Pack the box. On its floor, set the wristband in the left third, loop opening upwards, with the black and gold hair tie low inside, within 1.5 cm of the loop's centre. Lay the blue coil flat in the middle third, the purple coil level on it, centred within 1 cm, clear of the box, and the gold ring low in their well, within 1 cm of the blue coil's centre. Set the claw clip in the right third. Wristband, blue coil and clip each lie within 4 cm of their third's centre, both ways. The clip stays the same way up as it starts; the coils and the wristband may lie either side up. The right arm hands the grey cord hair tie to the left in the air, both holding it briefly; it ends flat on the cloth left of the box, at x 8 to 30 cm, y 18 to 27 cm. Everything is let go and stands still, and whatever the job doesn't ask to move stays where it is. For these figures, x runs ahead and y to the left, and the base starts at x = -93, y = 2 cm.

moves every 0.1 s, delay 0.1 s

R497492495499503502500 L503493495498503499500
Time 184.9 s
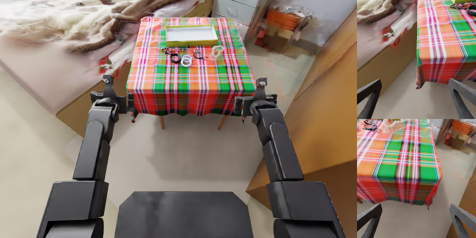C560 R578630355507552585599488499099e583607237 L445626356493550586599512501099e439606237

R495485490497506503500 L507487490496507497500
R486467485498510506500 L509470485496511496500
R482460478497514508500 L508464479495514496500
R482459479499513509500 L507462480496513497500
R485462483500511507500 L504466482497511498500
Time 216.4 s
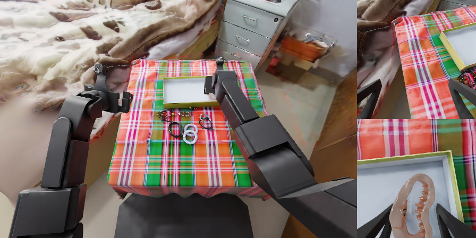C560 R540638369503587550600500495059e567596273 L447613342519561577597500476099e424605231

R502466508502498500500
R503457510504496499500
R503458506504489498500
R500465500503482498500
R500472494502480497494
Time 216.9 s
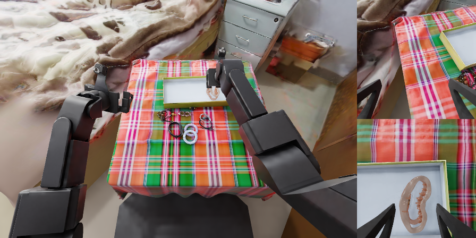C560 R539628368497589546600501506059e571594274 L447613342519561577597500476099e424605231

R499475490502481497494
R495479486502480497492
R494483483501480497500
R495487481501480497494
R495490480501480497500
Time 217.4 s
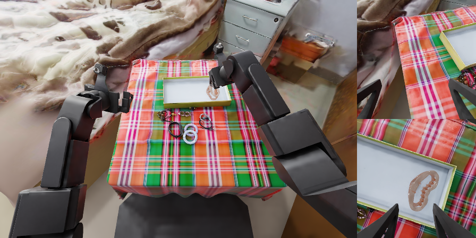C560 R537620362485589542593498537050e582592273 L447613342519561577597500476099e424605231

R495494478500480497495e526490498
R494497476499480497500e526488499
R497496478500479495495
R495494479501480496500
R494493481501480497494
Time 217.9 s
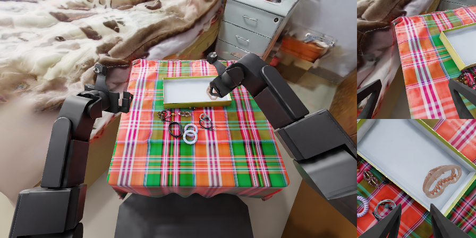C560 R534620350473591530571498570041e593587272 L447613342519561577597500476099e424605231

R494493481500479497500e520481508
R496494482501480496495e521478511
R498495482502479495500
R494497479500479497495
R492498479499479497500
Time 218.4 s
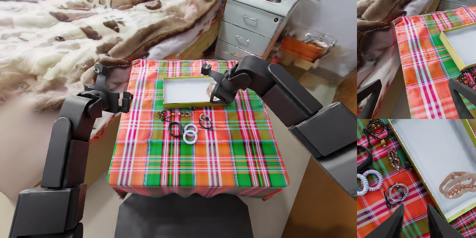C560 R532619341468593519545497589033e600581275 L447613342519561577597500476099e424605231

R494499480500480497494e511479513
R497500482500481497500e511477514
R502504481500479495495
R496507481499480497500
R496514486499484497500
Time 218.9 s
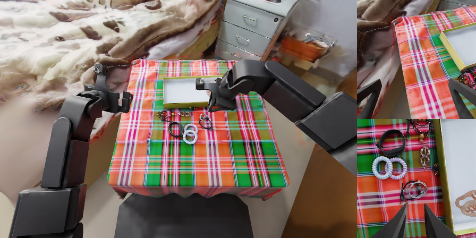C560 R528620329466594503506499600024e603574280 L447613342519561577597500476099e424605231

R497516493500488498500e495492511
R498512498500492498500e496493510
R499509499500496498500
R497509500
R494510497
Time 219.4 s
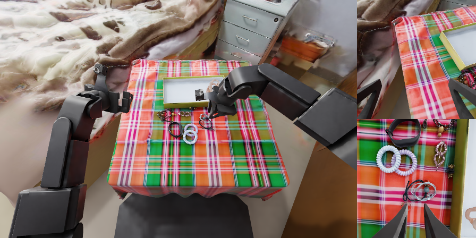C560 R529627328468595498494500600023e603571283 L447613342519561577597500476099e424605231

R492509496
R492509495
R492510494
R493511493
R492508493
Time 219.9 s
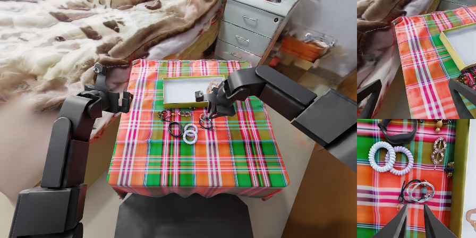C560 R529630329468595499494499600023e602572283 L447613342519561577597500476099e424605231

R492505493
R492503494
R492502494
R492502494
R492502493
R492502494
R492502494
R492502494
R492502494
R493502494
R494502494
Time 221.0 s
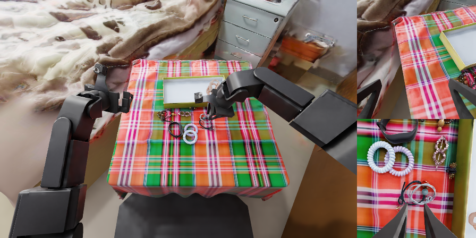C560 R529631329468595498494499600023e601573283 L447613342519561577597500476099e424605231

R497501496
R497501497
R497501497
R497501497
R497500497
R497500497
R498501497
R498500498
R498500498
R498500498
R498500498
R498500498
R498500498
R498500498
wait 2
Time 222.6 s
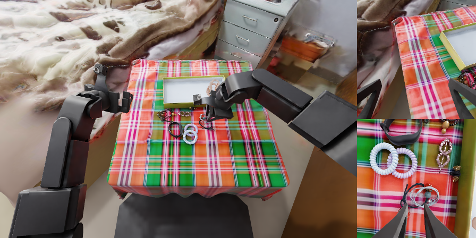C560 R528632327468595498492500600023e601573282 L447613342519561577597500476099e424605231

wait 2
R499506499
R498511497
R498509495
R501509497
R502508501
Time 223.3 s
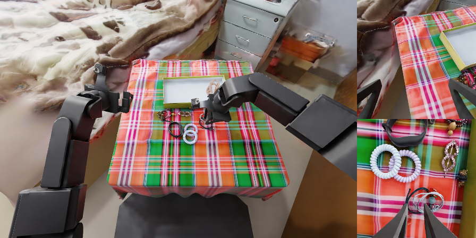C560 R526635326468595498491499600023e600575282 L447613342519561577597500476099e424605231

R503510501
R502509500
R503509500
R503509501
R503510500
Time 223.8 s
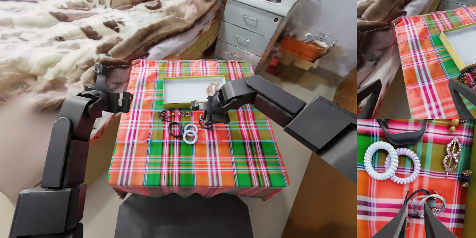C560 R526638326468595498491499600023e599576281 L447613342519561577597500476099e424605231

R502507500
R502504500
R502502501
R503502501
R503502501
R503502501
R503501501
R503501501
R502501501
R502501501
R502501501
R502501501
R502501500
hold
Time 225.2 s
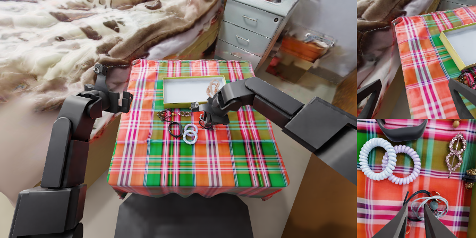C560 R527640326468595498492499600023e598576281 L447613342519561577597500476099e424605231

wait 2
R501500500500500499495
R501500500500500500495
R500499501500500500492
R501499501500500500492
R501500501501500500494
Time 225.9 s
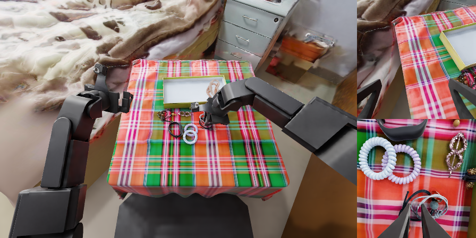C560 R527640326468595498492499600013e598576281 L447613342519561577597500476099e424605231

R500500501500500500495
R501500500500500500495
R500499500500500500495
R500499500
hold
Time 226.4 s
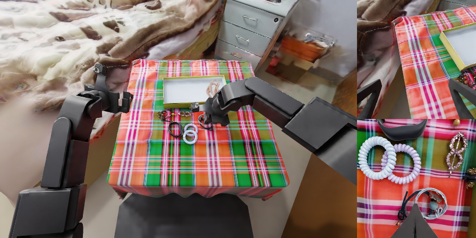C560 R527640326468595498491499600000e598576281 L447613342519561577597500476099e424605231

hold
R500499501500500500506
R500499501
hold
hold
R500499501500500500518
R500499501500500500518
R500500501500500500512
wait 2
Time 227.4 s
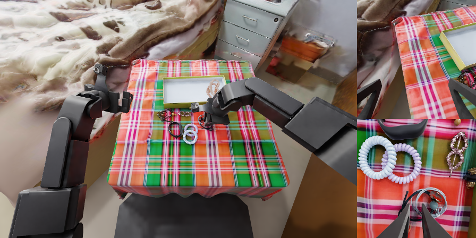C560 R527640326469595498491500600017e598576281 L447613342519561577597500476099e424605231

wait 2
R499501500
R498503500
R496504499
R496505500
R497503500
R499502499
hold
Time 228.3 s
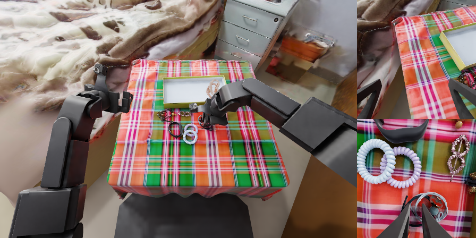C560 R526641326468595497491500600017e597577282 L447613342519561577597500476099e424605231

hold
R501502499
R501503499
R501503499500500500495
R501503499500500500495
R501503499500500499494
R501502498500500499495
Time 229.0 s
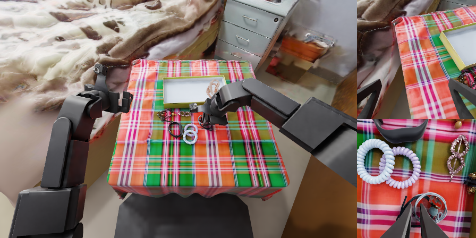C560 R526642326468595498491499600011e597577282 L447613342519561577597500476099e424605231

R500502498500500500495
R500501498500500500495
R500502499
R500502498
R500502498
R500501498500500500506
R500501498
R500502498
R500502498
R500501498
R500501498
R500501498
R500502498
R500502498
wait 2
R501492501
R501484504
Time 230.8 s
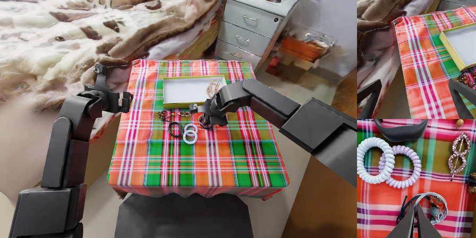C560 R526642326469595498491499600004e597577282 L447613342519561577597500476099e423605231

R501478505503497501500 L508498499501507501500
R502477506506494502500 L516496497503513502500
R503475509510490502500 L517496495504516503500
R508477511513487502500 L520496494504518503500
R505477509513486503500 L520497495503518504495
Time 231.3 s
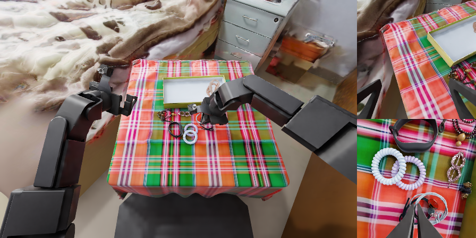C560 R523636324467594500479493597004e598575282 L453611340532558575591504458099e419603231

R503476509513487502500 L520496496504517503495
R500476509514486502500 L520495499504517503493
R499477509514486503500 L520499497503517504500
R499478508513486503500 L519499499504517504495
R499481507512486502500 L519499498503517503500
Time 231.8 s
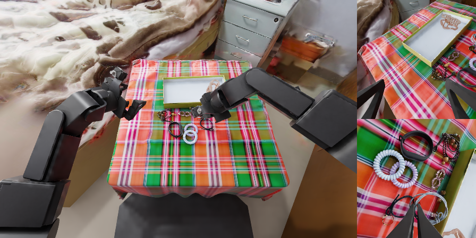C560 R521628327459591511456470585004e601571283 L465608337552555565571514431089e411598236

R496482507512486502500 L519500498503517503500
R495483508513486501500 L519500499503517504500
R495485507513485501500 L519501499503517504495
R495487507513485502500 L518500500504517504495
R495489507512486501500 L517502500503517504495
